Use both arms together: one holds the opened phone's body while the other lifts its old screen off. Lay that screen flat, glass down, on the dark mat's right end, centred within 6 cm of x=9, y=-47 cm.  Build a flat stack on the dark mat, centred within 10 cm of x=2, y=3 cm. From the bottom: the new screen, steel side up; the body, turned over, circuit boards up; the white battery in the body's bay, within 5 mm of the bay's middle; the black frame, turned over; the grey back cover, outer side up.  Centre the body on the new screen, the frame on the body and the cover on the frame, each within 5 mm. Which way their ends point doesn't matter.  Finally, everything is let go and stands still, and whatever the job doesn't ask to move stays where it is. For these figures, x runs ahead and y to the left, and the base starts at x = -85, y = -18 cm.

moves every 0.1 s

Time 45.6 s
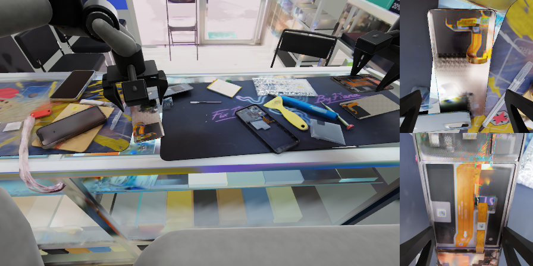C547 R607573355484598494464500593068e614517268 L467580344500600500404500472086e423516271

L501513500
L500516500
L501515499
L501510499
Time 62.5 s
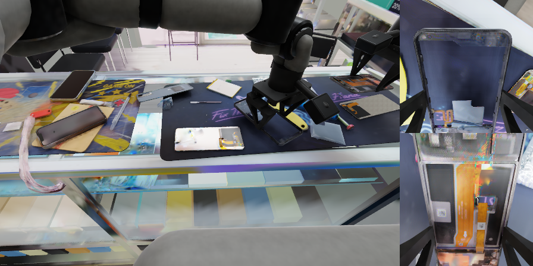C547 R607573355484598493464500593068e614517268 L541581331502600498414501449075e459509294

R499500499e495492500 L446483509497489497500
R497497501 L438486511496486496500
R485496498502501500500 L434487510496485495500
R474501493500502499500 L434487510496485495500
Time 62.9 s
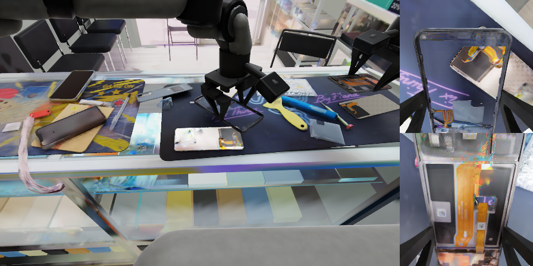C547 R603573355484599495465499594068e613515266 L517576334508599493425501434075e442506283

R458504486499503498500 L434488509496485494500
R449504484500506497500 L435488509497485494500
R442503481501506497500 L435489508496485495500
R444501482501506496500 L435489508496486495500
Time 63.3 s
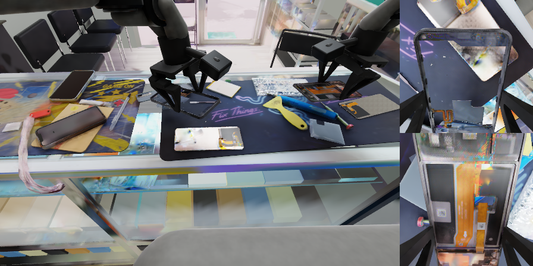C547 R581574348487599496471500596068e612510263 L493571338517598492440503420075e430505270

R444502482501506496500 L433488509496485495500
R442504483501506497500 L432489508495485495500
R438505482500504497500 L433490508495485495500
R439505481500505496500 L434490507496485494500
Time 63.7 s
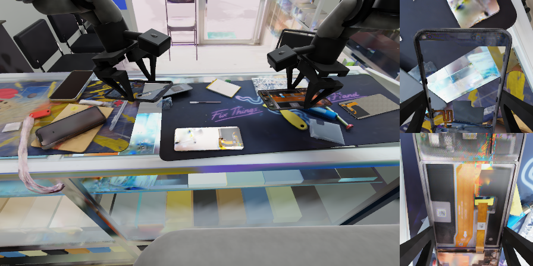C547 R558574341491600499481500598068e608508267 L467566342526596491458502409075e425505261

R439505481500505496500 L437491506496486495500
R439506481500504496500 L440491506496487496500
R440507481500504496500 L458494504497491496500
R440508480500505496500 L473497501497495497500
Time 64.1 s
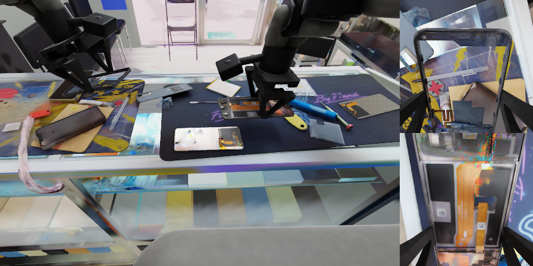C547 R534575334494600500489499599068e598508279 L446563344532594492473501404075e422507257

R441509481500504496500 L489500499
R442508482500503496500 L496500500
R455515485499503496500
R468521490499502496500
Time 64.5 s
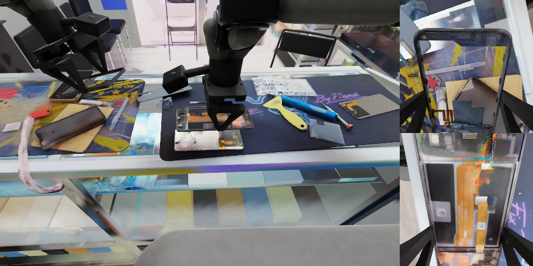C547 R512577327497600502493498600068e584512294 L444563344533594491475500403075e422507257

R486524494499501497500
R498522498
R505518499e497499500
R505513500e496493498
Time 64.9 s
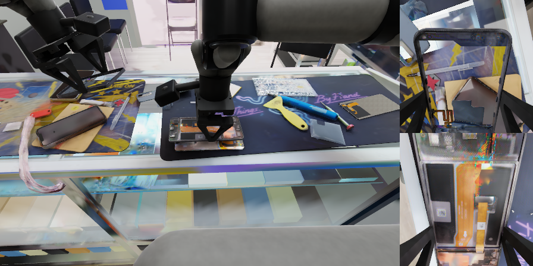C547 R509584326497600500494500600068e580516297 L444563344533594491474499403075e422507258

R505507501
R504503503
R505504501
R505504501
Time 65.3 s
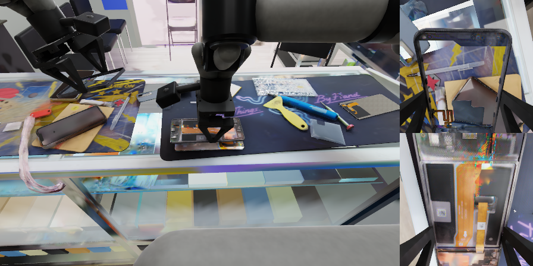C547 R509584326498600501495499600068e580515297 L444563344533594491474499403075e422507258

R505504501
R504504501
R502502500
hold
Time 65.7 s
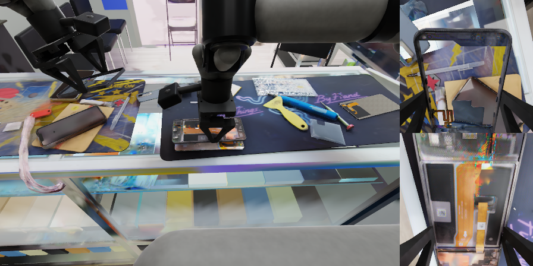C547 R510585326499600501495499600068e580515297 L444563344533594491474499403075e422507258

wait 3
R500503500
R500506499
R500508498
R501509497
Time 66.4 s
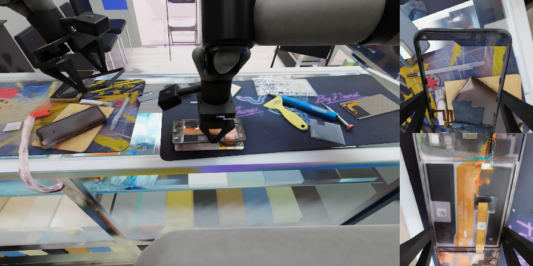C547 R510586327499600502495498600068e580515297 L444563344533594491474499403075e422507258

R501510497e498498499
R500508498e497494498
R500505500
R498501502501501501500
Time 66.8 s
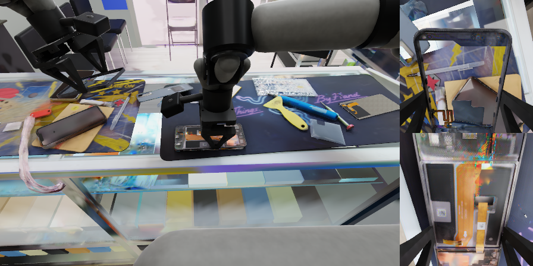C547 R511589326500600501495499600068e579515297 L444563344533594491474499403075e422507258

R499502499
Re498495499
Re498494498
hold
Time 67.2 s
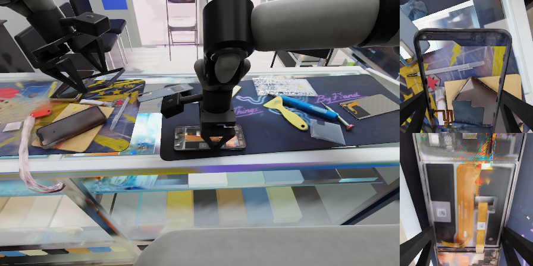C547 R511590326499600500496500600068e579514297 L444563344533594491474499403075e422507258

hold
hold
hold
hold
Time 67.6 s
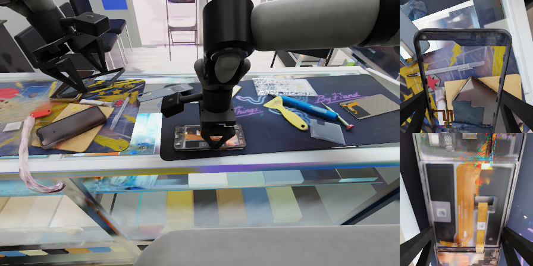C547 R511590326499600501496499600068e579514297 L444563344533594491474499403075e422507258

R500501499500500500515
R500501499500500500515
R500500500500500500511
hold
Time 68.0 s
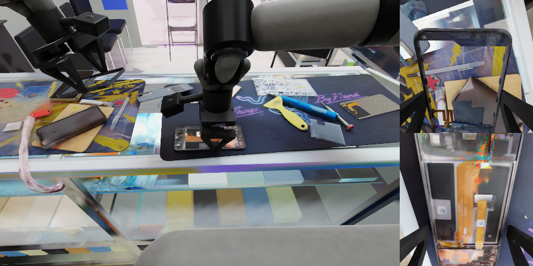C547 R511590326499600501496499600081e579514296 L444563344533594491474499403075e422507258

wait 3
R499498499
R499495499
R498487500
R496479501e492475490
R494474502501500500507e489470488
